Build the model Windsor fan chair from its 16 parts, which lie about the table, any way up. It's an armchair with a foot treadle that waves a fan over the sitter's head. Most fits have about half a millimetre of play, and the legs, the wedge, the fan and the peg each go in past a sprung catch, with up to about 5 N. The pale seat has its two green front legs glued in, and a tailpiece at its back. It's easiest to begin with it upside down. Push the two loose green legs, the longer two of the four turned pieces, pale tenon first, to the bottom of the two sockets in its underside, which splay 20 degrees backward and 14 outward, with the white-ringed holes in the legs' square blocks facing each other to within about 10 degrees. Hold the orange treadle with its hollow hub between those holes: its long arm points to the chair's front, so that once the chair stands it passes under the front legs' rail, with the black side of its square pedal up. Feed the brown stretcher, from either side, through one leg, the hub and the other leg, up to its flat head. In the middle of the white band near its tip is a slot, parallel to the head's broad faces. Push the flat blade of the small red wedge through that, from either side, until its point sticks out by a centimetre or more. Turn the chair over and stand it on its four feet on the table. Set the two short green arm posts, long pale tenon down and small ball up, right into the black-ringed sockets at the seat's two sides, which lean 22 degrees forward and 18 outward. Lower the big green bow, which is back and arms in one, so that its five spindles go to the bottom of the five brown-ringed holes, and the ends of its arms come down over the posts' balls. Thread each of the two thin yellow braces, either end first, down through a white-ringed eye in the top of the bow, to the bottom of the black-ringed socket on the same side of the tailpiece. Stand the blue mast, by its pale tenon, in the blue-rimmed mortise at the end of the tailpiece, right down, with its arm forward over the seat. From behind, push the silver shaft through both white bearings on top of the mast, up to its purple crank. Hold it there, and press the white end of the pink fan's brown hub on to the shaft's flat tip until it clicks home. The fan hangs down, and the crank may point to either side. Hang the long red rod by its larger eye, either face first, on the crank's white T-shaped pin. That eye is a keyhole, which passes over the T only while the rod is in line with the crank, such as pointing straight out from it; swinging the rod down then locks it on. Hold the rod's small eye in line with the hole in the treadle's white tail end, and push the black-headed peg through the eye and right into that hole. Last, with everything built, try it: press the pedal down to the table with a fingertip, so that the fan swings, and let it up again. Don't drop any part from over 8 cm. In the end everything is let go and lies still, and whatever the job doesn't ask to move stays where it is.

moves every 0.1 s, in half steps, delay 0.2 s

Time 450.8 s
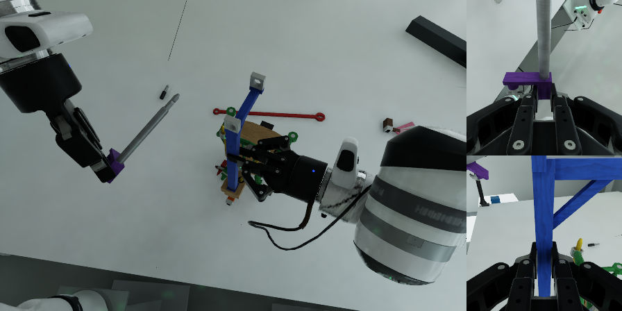C563 R503608308413518546546500589016e610544192 L457591289529582451547443432019e395547216

L554468435481478507490
L561468426477476508490
L547476436481480507490
L546480434481482507490
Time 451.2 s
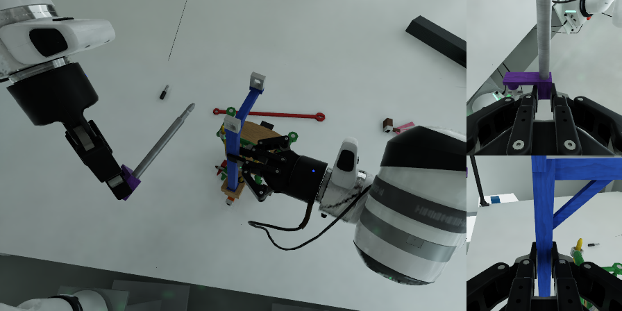C563 R503608308413518546546500589016e610544192 L464587283531579446553439441019e395547215

L545484436483482507490
L545484436483482507490
L539486441485484506490
L529488453486486504490
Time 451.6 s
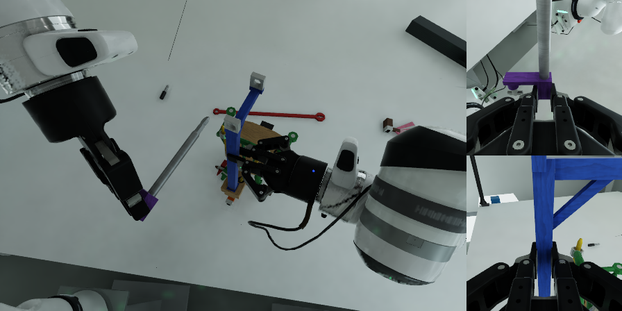C563 R503608308413518546546500589016e610544192 L473584274533574442560436452019e396548213

L527490465488488504490
L527490476490488504490
L527490480492490503490
L528492483492490501490
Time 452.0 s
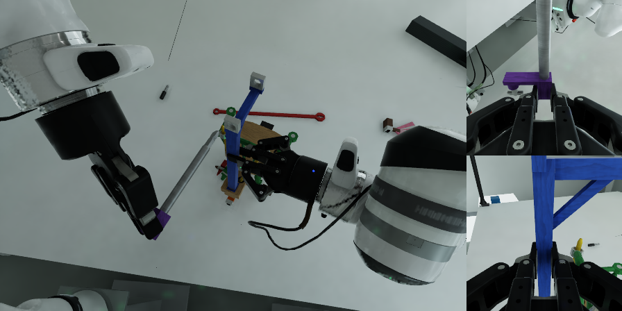C563 R503608308413518546546500589016e610544192 L478584268533572439564435459019e396548211

L526492486494490501490
L524492496494492501490
L523494502496492501490
L519494507496494501490
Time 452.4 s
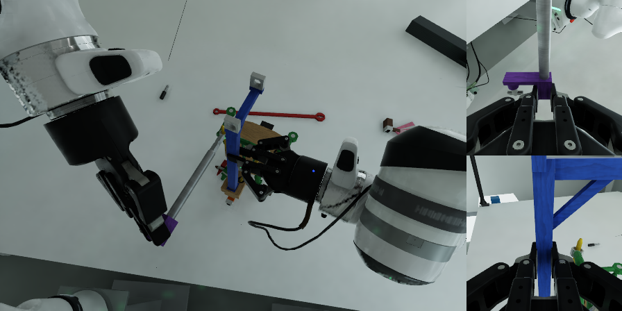C563 R503608308413518546546500589016e610544192 L480583266534571438566435462019e396548211

L519492505496494501490
L517492503496494501490
L516492501496496501490
L514492502496496501490
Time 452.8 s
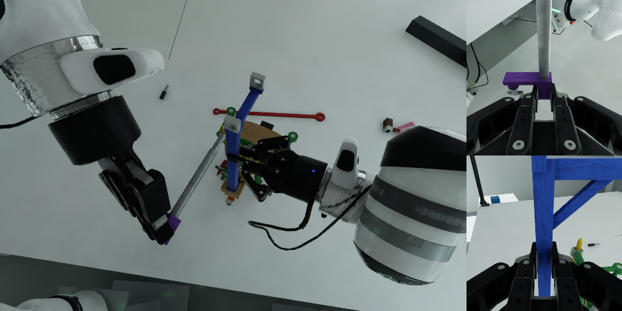C563 R503608308413518546546500589016e610544192 L481583267534571438566435462019e396548211

L514490502496496499490
L512492502
L509492503
L502494502
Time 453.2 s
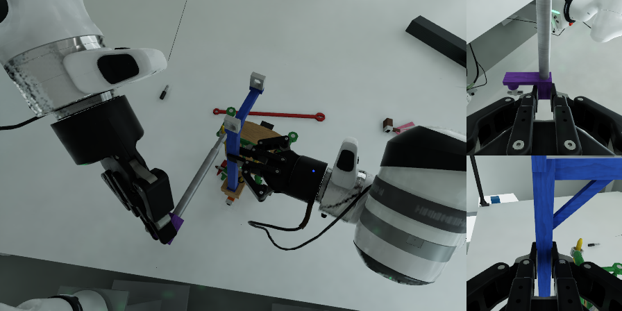C563 R503608308413518546546500589016e610544192 L482583267535570438567435464019e396548212

L498492502
L496492503
L498494502
hold
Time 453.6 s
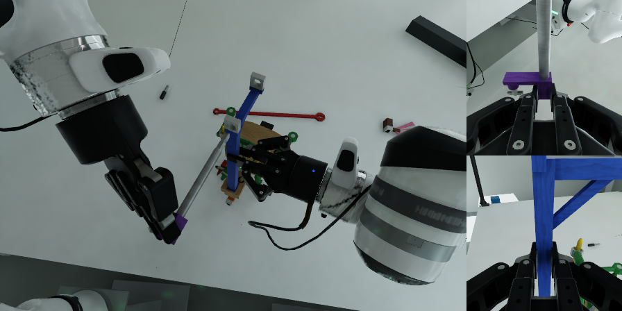C563 R503608308413518546546500589016e610544192 L483583267536570438567434465019e396548212

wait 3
L500502500
L500502502
L503502508
L504502512
L506504515
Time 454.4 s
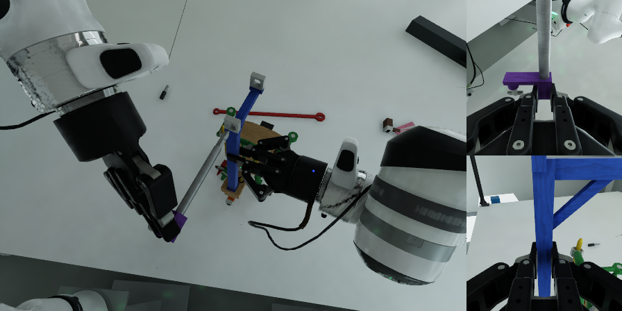C563 R503608308413518546546500589016e610544192 L483582267536570438567434465019e396548213

L506504515502502500490
L506504513
L504504512
L504506510
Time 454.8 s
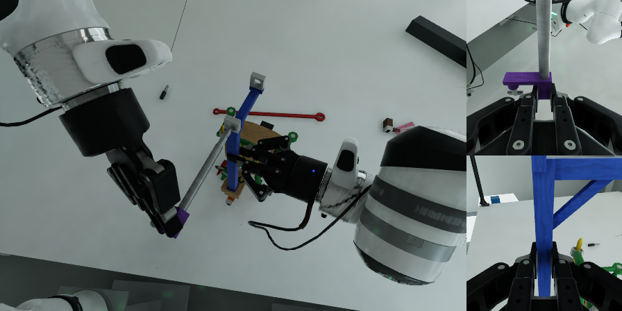C563 R503608308413518546546500589016e610544192 L484582269536569437566434465019e396547214

L501506508
L501506506
L501506506506502499490
L501506506506502499490
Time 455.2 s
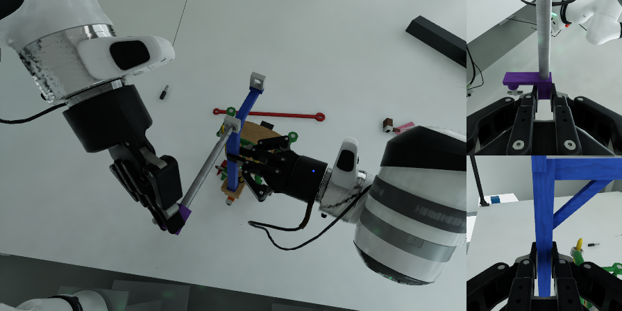C563 R503608308413518546546500589016e610544192 L484582270536569437566434466019e397547216

L501506504
L498506502
L496506503
L496506503
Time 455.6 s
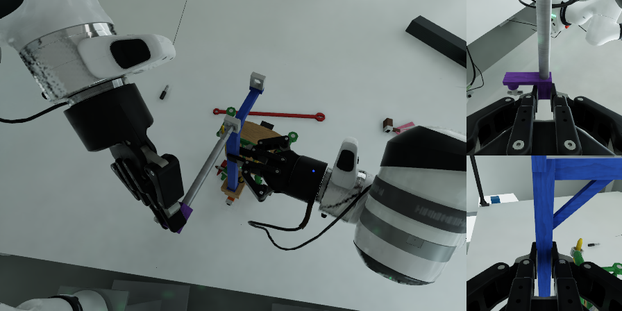C563 R503608308413518546546500589016e610544192 L485582270536569437566434465019e397547216

L496506503
L496504501
L498504500
hold
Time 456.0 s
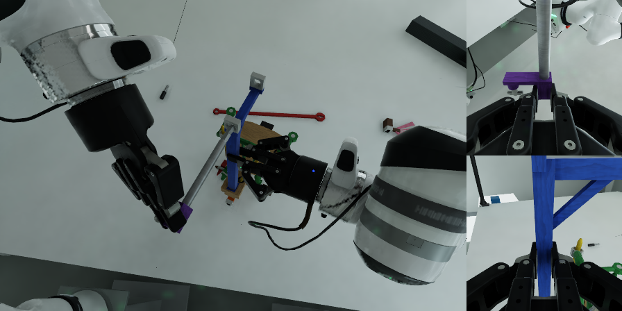C563 R503608308413518546546500589016e610544192 L485583270536570438566434464019e397547216

L496500503
L494500503
L496500503
L498500500
hold
hold
hold
hold
L496498501
L494498501
L496498501
L498498500
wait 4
L498498500
L501498504
L503498508
L506498513
L506498513
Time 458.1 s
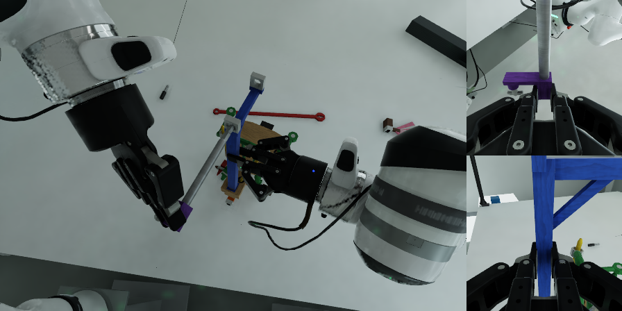C563 R503608308413518546546500589016e610544192 L485583271536570438566434463019e397547216

L509498519
L512498522
L514498524
L514498526
L517498528
L514498524
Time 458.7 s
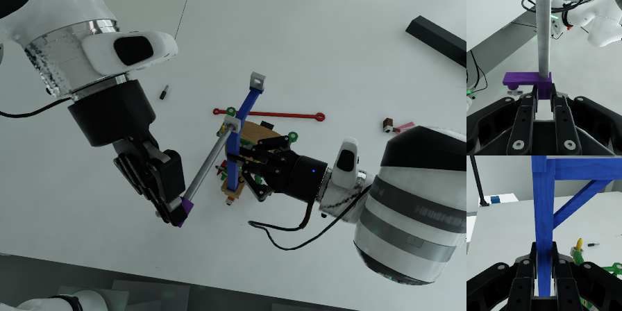C563 R503608308413518546546500589016e610544192 L485583272536570438566434463019e397547217

L516500524
L516500524
L514500522
L516500522
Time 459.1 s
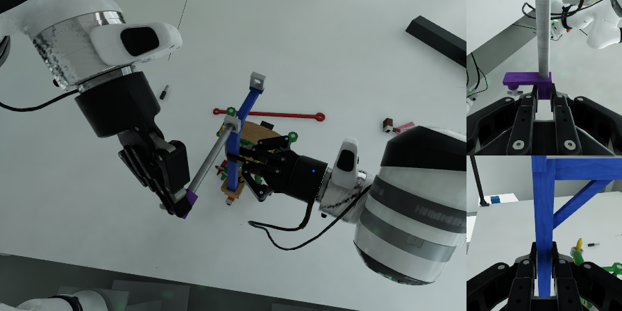C563 R503608308413518546546500589016e610544192 L486583275536570438566434464018e398546220

L516500522
L516500522
L516500522
L516500524
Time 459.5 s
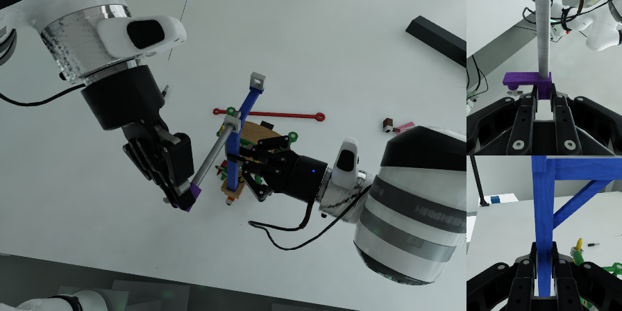C563 R503608308413518546546500589016e610544192 L487583277536570438566434464018e399546222

L516500522
L516500524
L516500524
L516500522
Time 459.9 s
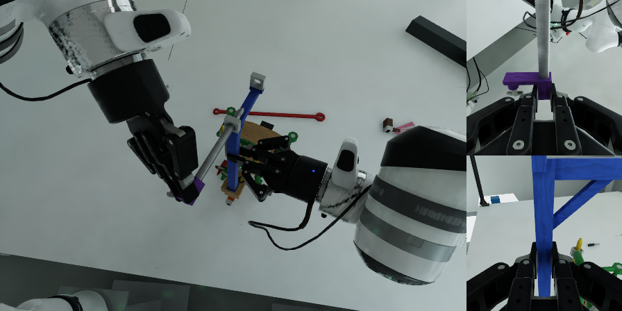C563 R503608308413518546546500589016e610544192 L489583279536570438566434463018e400545224

L516500522
L516500524
L516500522
L518502522
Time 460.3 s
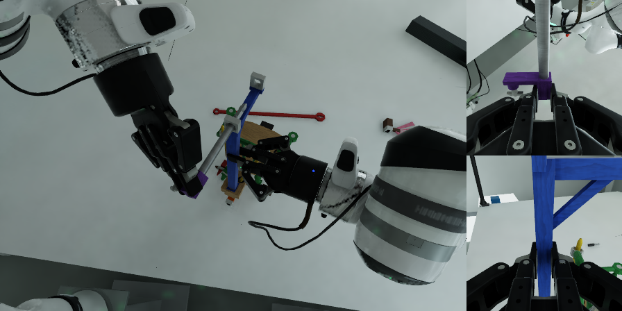C563 R503608308413518546546500589016e610544192 L490583282536570438566434463018e401545227

L518502523
L515502520
L516500522
L518500522
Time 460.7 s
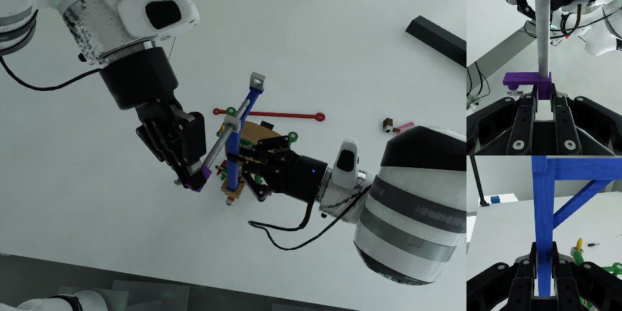C563 R503608308413518546546500589016e610544192 L491583284536570438565434463018e402545229

L515500520
L518500522
L518500522
L518500522
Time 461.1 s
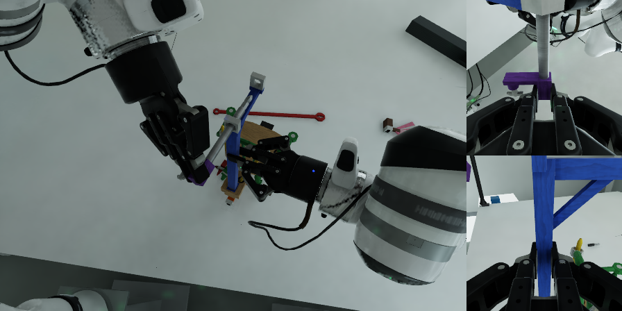C563 R503608308413518546546500589016e610544192 L492582286536570438565434463018e402545231

L518500522
L518500523
L517500520
L515500518
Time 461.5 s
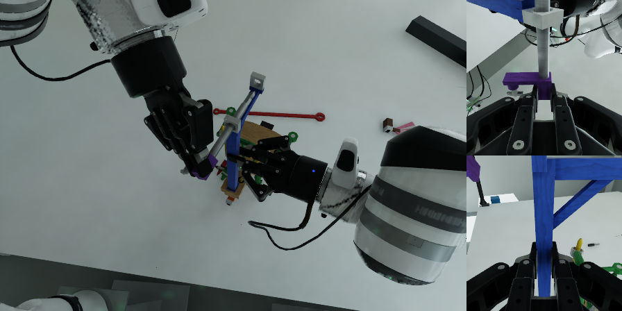C563 R503608308413518546546500589016e610544192 L493582288536570438565434463019e403545234

L515500516
L512500512
L511500508
L511500506
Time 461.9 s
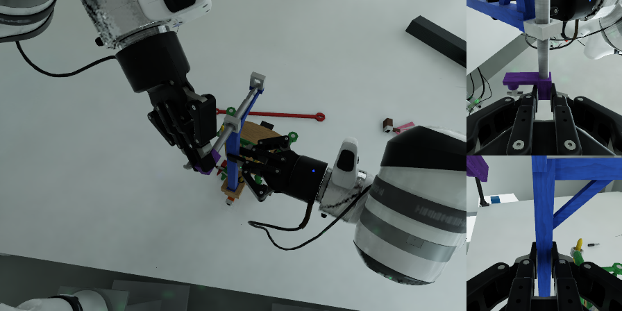C563 R503608308413518546546500589016e610544192 L494582290536570438565434463019e404545236

L509500505
L509500505
L509500503
L506500501
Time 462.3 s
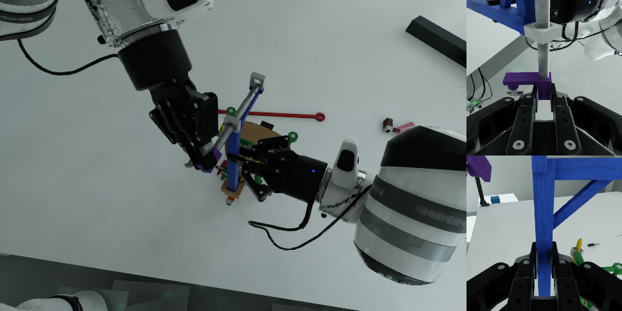C563 R503608308413518546546500589016e610544192 L494582291536570438565434463019e404545237

L504500499
L504502497
L501502496
L501502496
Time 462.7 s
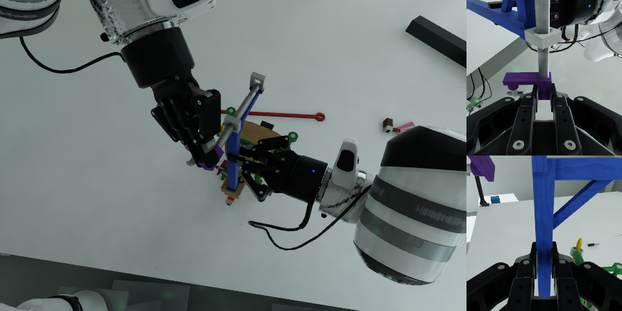C563 R503608308413518546546500589016e610544192 L495582291536570438566434463019e405545238

L502502498502498500490
L504502499
L507504505506496499490
L507504509508494497490
L510502513508494497490
L508502511506496497490
